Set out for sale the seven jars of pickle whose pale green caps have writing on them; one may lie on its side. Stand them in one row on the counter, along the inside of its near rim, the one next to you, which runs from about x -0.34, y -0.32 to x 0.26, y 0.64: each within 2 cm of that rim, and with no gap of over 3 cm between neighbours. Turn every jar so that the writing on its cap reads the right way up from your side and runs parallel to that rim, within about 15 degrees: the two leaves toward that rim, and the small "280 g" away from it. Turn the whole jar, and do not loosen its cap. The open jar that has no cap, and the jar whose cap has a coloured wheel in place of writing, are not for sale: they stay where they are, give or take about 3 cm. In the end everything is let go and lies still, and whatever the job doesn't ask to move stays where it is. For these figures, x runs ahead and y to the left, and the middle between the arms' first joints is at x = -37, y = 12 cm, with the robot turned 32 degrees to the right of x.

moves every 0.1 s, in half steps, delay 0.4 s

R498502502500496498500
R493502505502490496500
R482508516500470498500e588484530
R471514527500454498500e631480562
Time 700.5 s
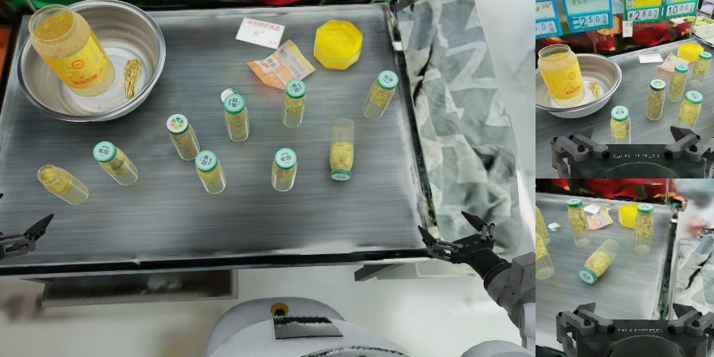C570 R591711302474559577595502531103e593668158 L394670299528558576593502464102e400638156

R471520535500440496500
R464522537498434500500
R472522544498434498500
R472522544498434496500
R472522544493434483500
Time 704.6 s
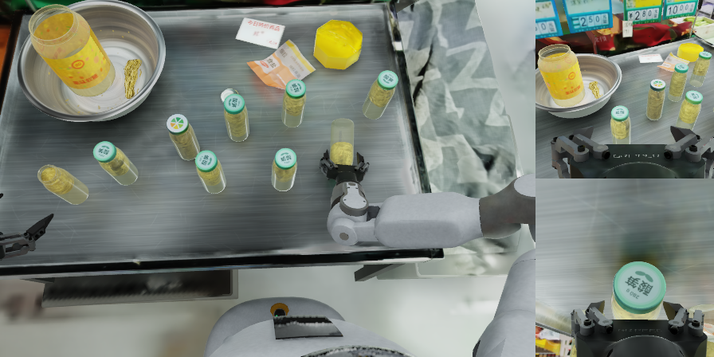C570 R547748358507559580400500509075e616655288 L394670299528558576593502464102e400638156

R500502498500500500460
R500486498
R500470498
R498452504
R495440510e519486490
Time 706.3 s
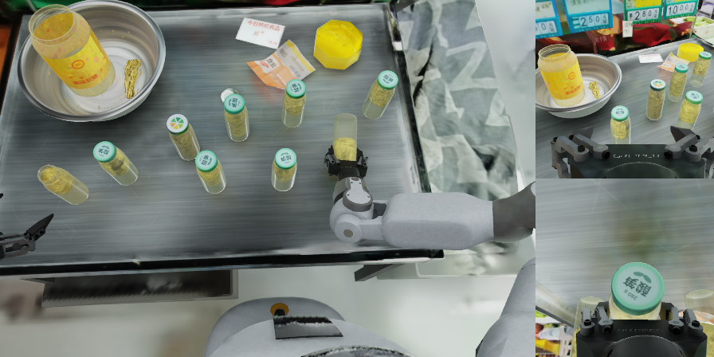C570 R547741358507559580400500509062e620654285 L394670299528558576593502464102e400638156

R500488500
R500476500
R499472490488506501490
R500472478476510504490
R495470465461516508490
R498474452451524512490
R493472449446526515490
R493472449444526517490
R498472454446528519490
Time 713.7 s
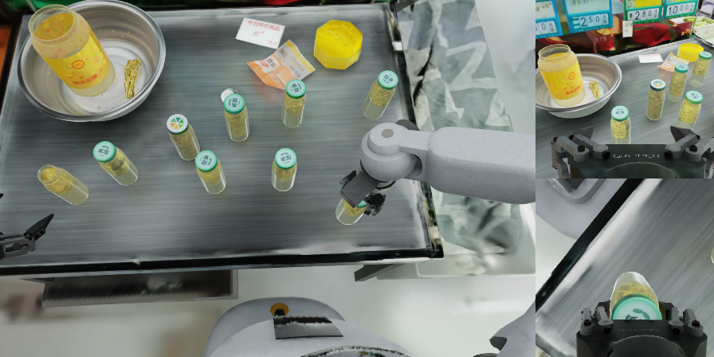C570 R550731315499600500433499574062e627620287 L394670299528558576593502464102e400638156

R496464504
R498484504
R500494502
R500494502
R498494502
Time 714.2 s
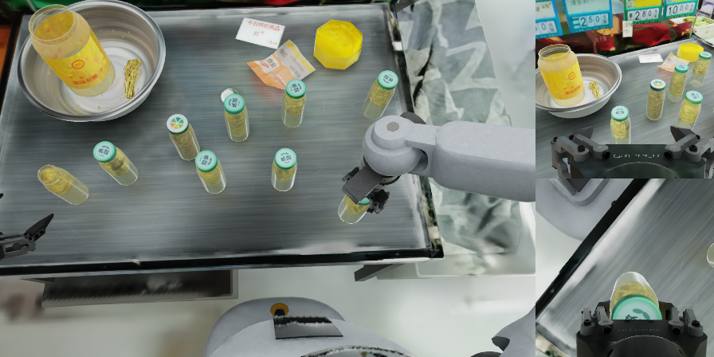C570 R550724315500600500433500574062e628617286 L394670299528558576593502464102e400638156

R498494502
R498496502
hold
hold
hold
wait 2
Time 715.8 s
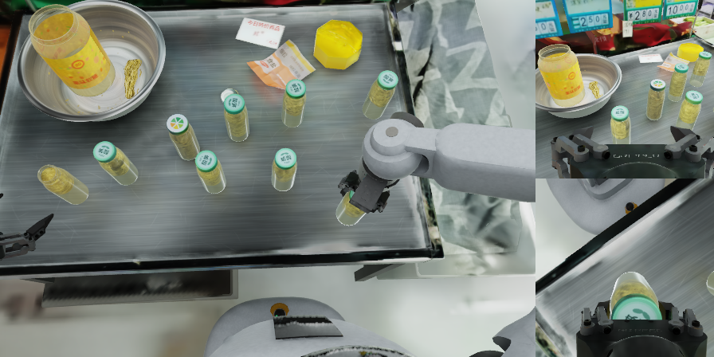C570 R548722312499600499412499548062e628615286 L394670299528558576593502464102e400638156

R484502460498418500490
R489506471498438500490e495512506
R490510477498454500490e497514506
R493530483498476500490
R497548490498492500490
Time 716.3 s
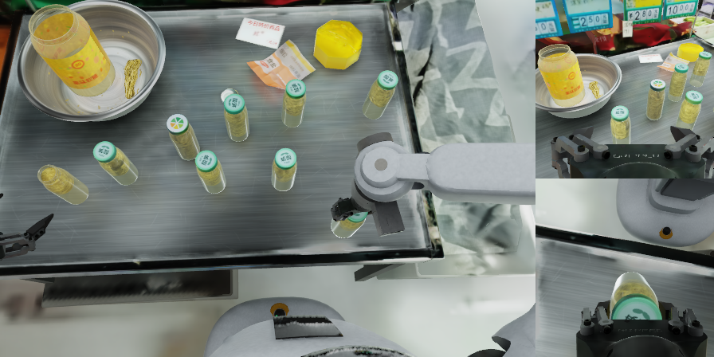C570 R544722303500600500404500471062e626612288 L394670299528558576593502464102e400638156

R501544490
R501526492
R498514496500500500528e487486511
R500510496500500500528e487478511
R504504500500500498525
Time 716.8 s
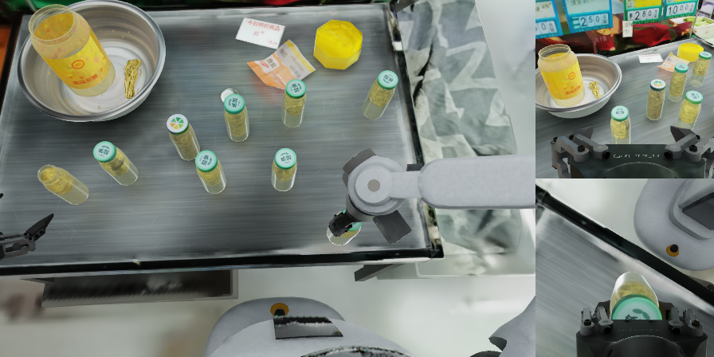C570 R543728300500600500416500446062e624615290 L394670299528558576593502464102e400638156

R502504496498500500510
R500504496
hold
hold
hold
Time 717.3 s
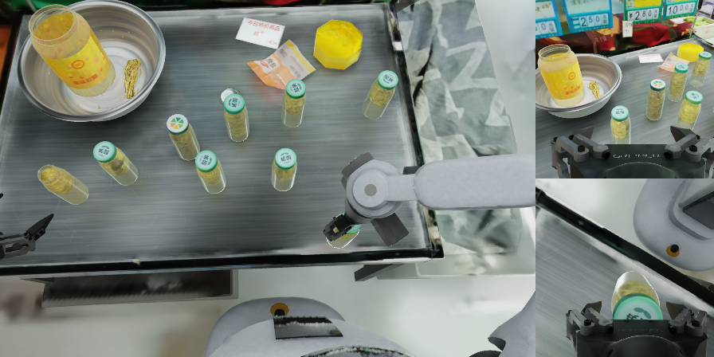C570 R543730299500600500416500446088e622614291 L394670299528558576593502464102e400638156

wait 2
R500490498
R500480500
R495438508502504500500
R491404513502510500500e501434488
R464396547504536500500e475430508
R443406573504562498500
R421442599506580499500
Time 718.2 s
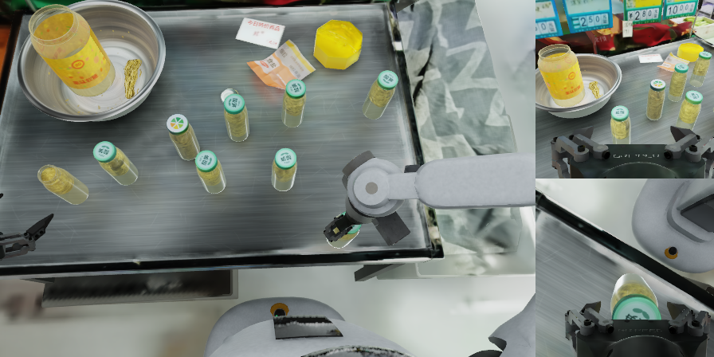C570 R543727298500600498415499447089e622612291 L394670299528558576593502464102e400638156

R412474608506592499500
R410494606502596500500
R410500604500598500500
R417500597500590500500
R424500587502580500500
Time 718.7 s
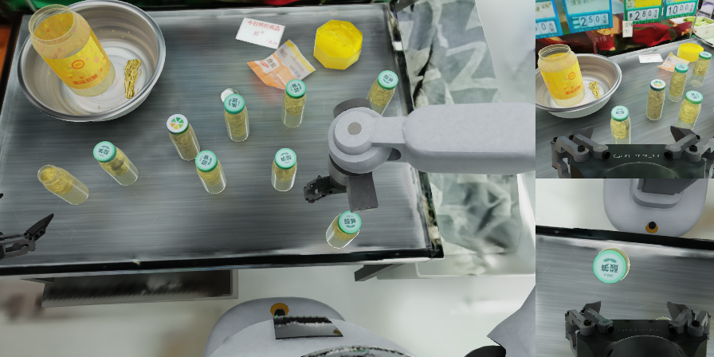C570 R530708312500600499400500496089e612600296 L394670299528558576593502464102e400638156

R451500556500550500500
R473500530500524500500
R489500511500510500500
R494500501
hold
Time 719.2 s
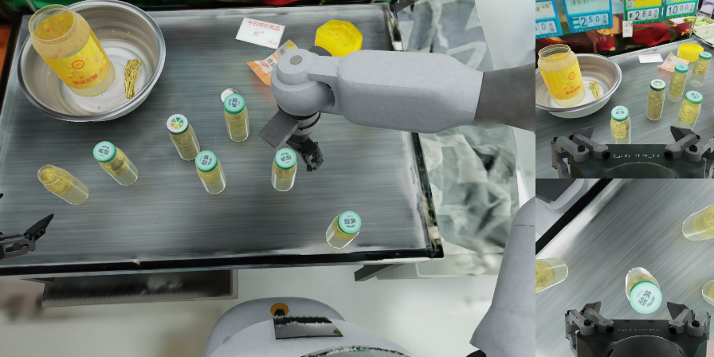C570 R510708335499600500427499568089e591604307 L394670299528558576593502464102e400638156

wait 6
R500508500
R500518500
R500552500500500500491
R502582500500500500491
R504598496498500498492
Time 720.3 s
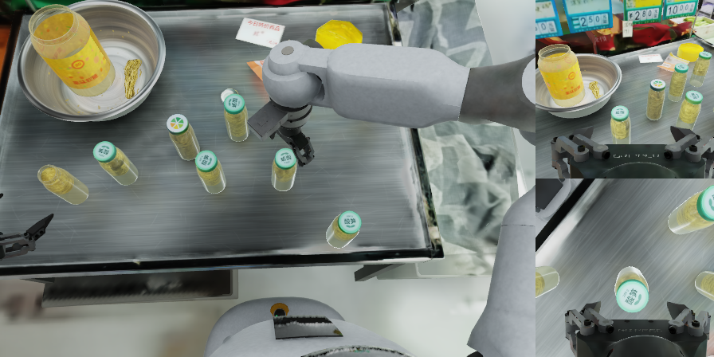C570 R508708338499600500432499573089e588606309 L394670299528558576593502464102e400638156

R504598498
R502566500
R502536498
R500512504502500500460
R502506502502500500460
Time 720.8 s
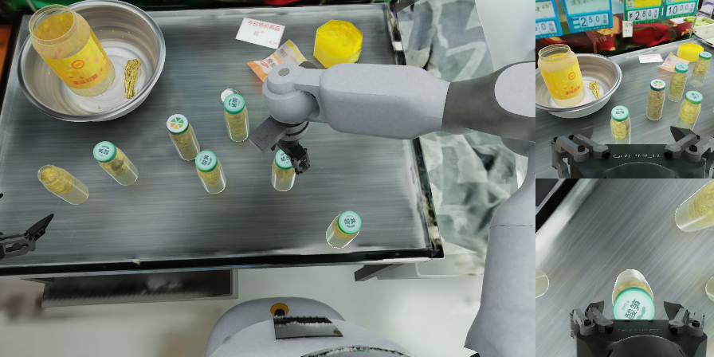C570 R507724338499600500432499573081e586614310 L394670299528558576593502464102e400638156

R502500502500500500460
R502500500500500500460
R502500500500500500460
R502500500500500500460
R502484502
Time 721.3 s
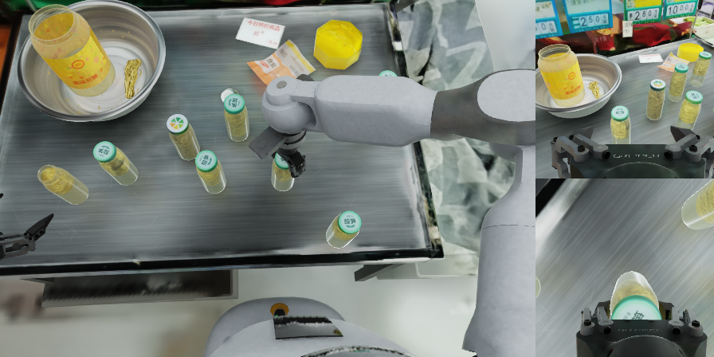C570 R508731338499600500432500573062e584619311 L394670299528558576593502464102e400638156

R502468502
R498452504
R495446506e512480495
R498466504e510490497
R497486506
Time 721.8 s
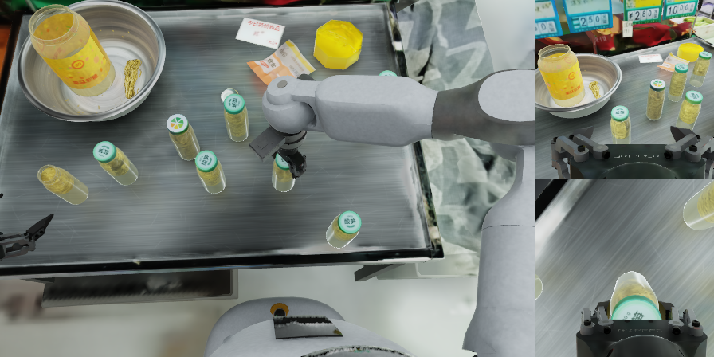C570 R508730337500600499432501573062e585618311 L394670299528558576593502464102e400638156

R498494504
R498494504
R498494504
R498494504
R498496502
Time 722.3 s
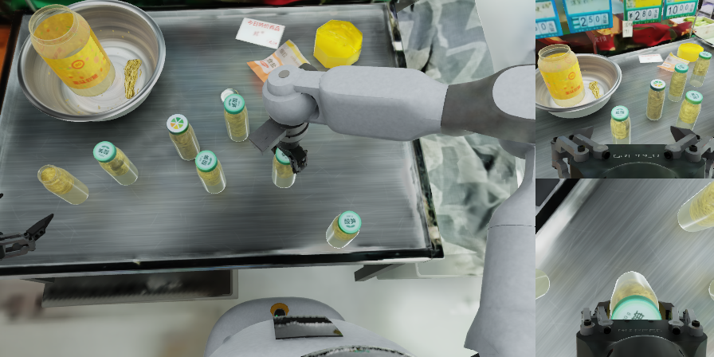C570 R508723338499600499432500573062e586615310 L394670299528558576593502464102e400638156

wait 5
R502500496500492500490
R503500494500486500490
R512500479500454500490
R519502466500426500490
R522502452500408498490
R523502446500398500490
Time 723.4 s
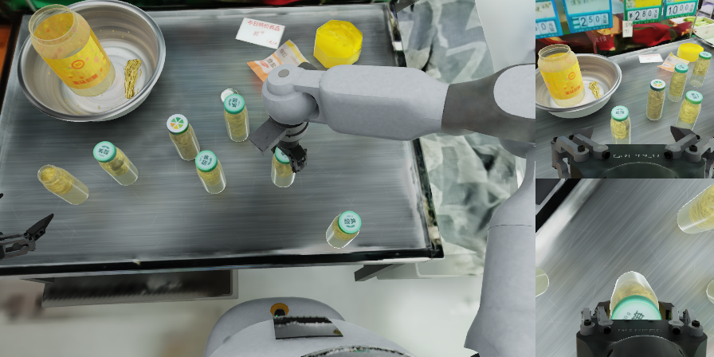C570 R507722338499600499429500571062e587614310 L394670299528558576593502464102e400638156

R523500442500396500490e535500489
R527502444500394500490e539512488
R522504438496396500490
R522504436496396500490
R524502440498394500490
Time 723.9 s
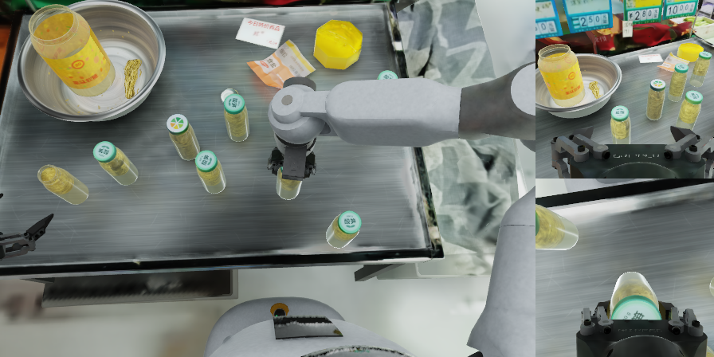C570 R511722328500600500400500501062e590609309 L394670299528558576593502464102e400638156

R524502438498396500490
R540498441501384494490e406324475
R552500434501376490490e436378472
R555500429499372490490e454412474
R551502424497372492490e458426474
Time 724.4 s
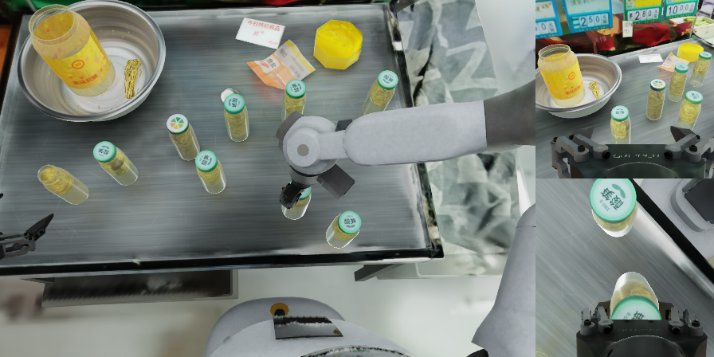C570 R514723315497600500439498421062e594604306 L394670299528558576593502464102e400638156

R544506436497392492490e460444478
R541510448499418492490e467464487
R525530472498466496490
R509548489498494498490
R505542494
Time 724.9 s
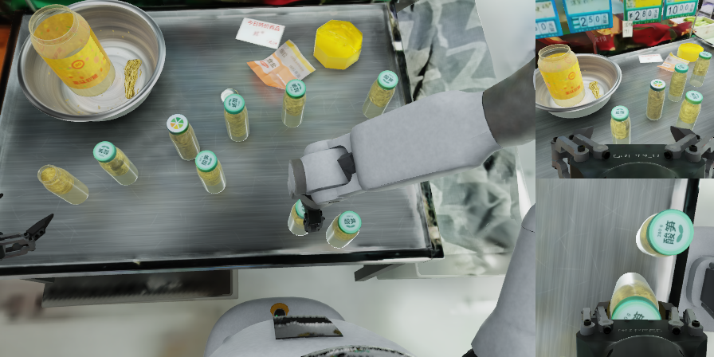C570 R520722303498600501527501404062e582580302 L394670299528558576593502464102e400638156

R504526496e507532515
R504514500500500500528e515524509
R502508496498500500528
R502504496498500500525
R504504496498500500509
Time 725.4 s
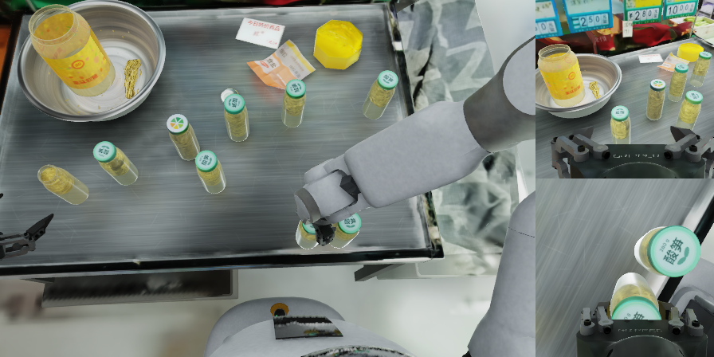C570 R523729298501600500550500414062e576581303 L394670299528558576593502464102e400638156

R505504494
R507504495
R504504496
R504502498
R502502498
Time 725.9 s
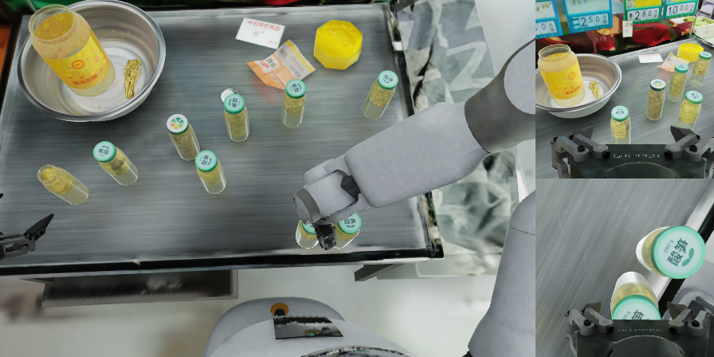C570 R523730298500600500551500414089e578583304 L394670299528558576593502464102e400638156

hold
hold
hold
hold
R500490500
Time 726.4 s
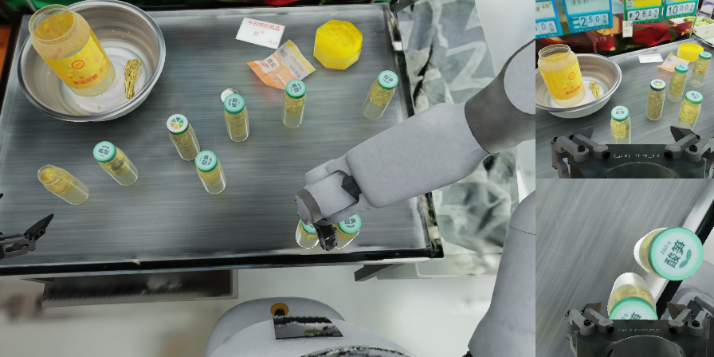C570 R524731298501600500551499414089e579582303 L394670299528558576593502464102e400638156

R500478500
R498438502
R498404502
R501398516504502500500
R504406522
R525442557502512500500
R544472592502520500500
R563492624502528500500
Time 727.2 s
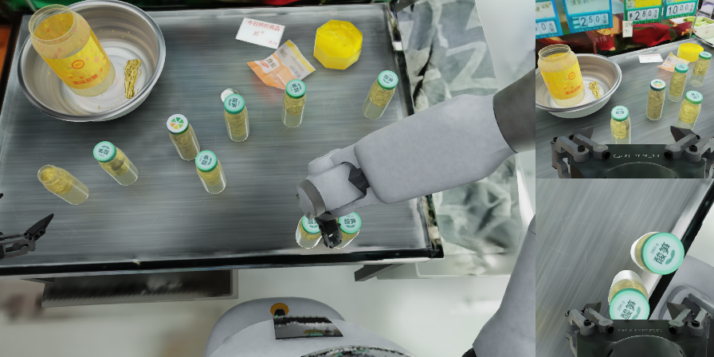C570 R524718298501600499550499413089e582574298 L394670299528558576593502464102e400638156

R568496639502530500500
R573498643502532500500
R573500641502532500500
R573500641502532500500
R573500641502532500505
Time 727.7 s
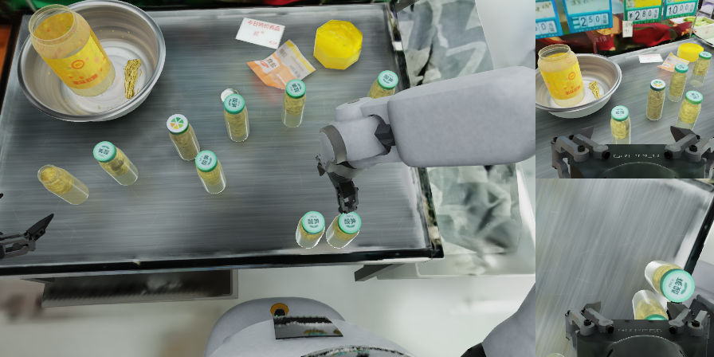C570 R534708316501600499537499407089e590567291 L394670299528558576593502464102e400638156

R573498641502532500500
R573498641502530500500
R573498643502530498500e492568539
R573500645502532498500e486580545
R562500632504530500500
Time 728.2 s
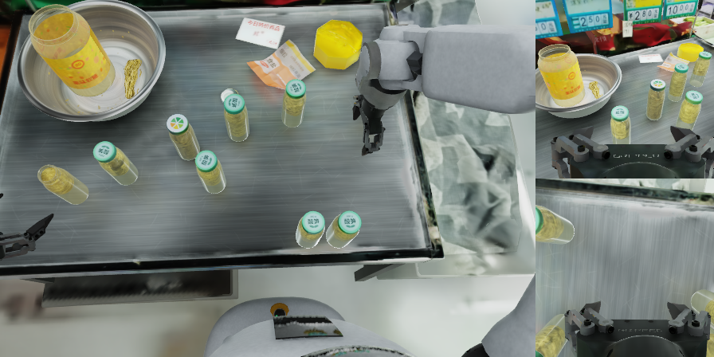C570 R552708350501600499511499401091e593575295 L394670299528558576593502464102e400638156

R557498622504526500500
R537496580502516500500
R522496548504508500500
R504496520
R499498506
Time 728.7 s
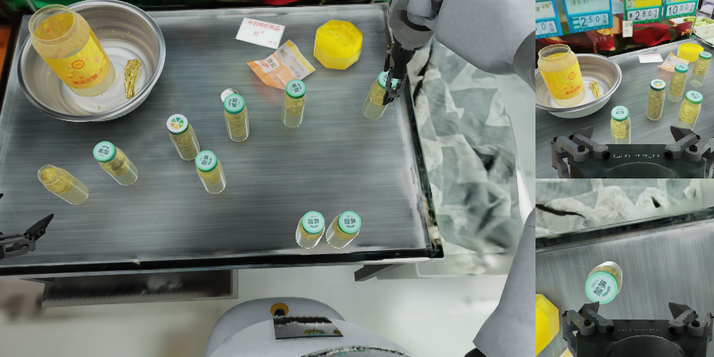C570 R569708382501600498485498401094e590591304 L394670299528558576593502464102e400638156

R494500499
R494500499
R494500499
R494500499
R496500500
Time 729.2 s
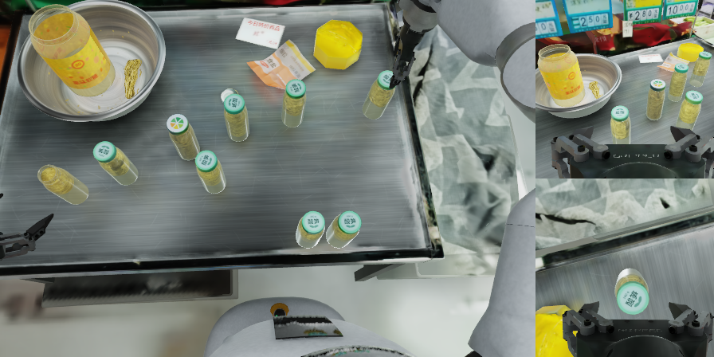C570 R574708391501600500479500402094e586599308 L394670299528558576593502464102e400638156

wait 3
R498508502500500500496
R500518502
R500552502500500500487
R502582504500500500489
R500598498498500500492
R502596500
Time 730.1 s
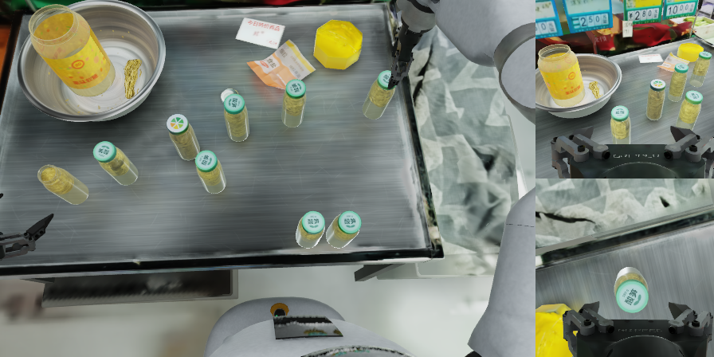C570 R573709391500600500479500402092e586600308 L394670299528558576593502464102e400638156

R502562502
R504534502
R503508506502502498460e508516499
R502502504502502498460e510508499
R496500502500502502460
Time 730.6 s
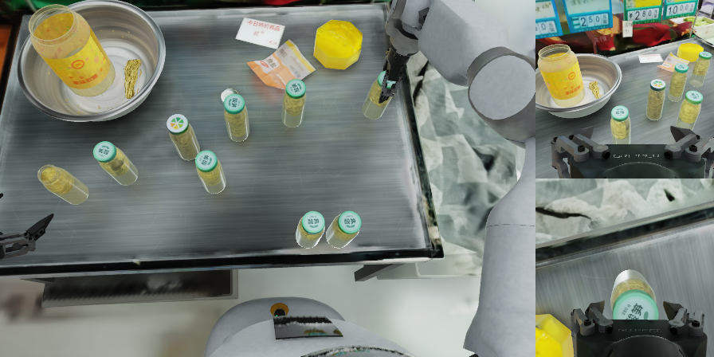C570 R573729391500600499480499402080e584612311 L394670299528558576593502464102e400638156

R502500500500500500460
R502500500500500500460
R502500500500500500460
R502484500
R502468500
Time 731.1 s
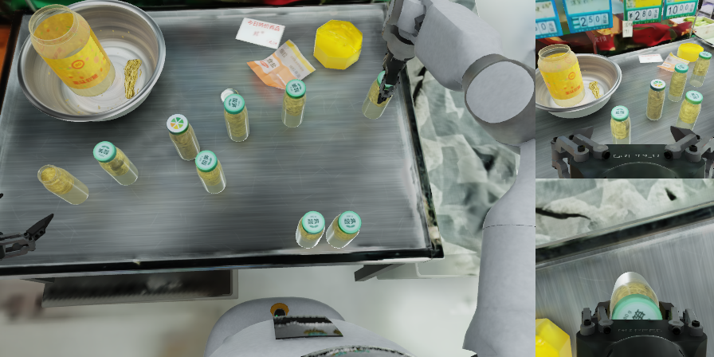C570 R573731392501600499479500402062e584616311 L394670299528558576593502464102e400638156

R504452504
R505442509
R505462507
R504482504
R504494502
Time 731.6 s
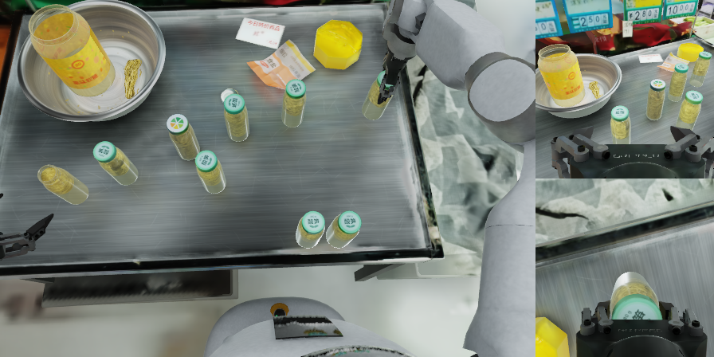C570 R572729391501600498479499402062e585614311 L394670299528558576593502464102e400638156

R504492504
R505492507
R505492507
R504492504
R502496504
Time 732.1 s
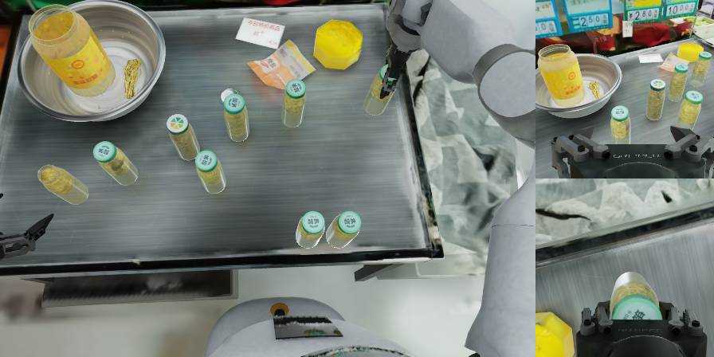C570 R572724391501600499479499402062e585610310 L394670299528558576593502464102e400638156

hold
hold
hold
hold
hold
hold
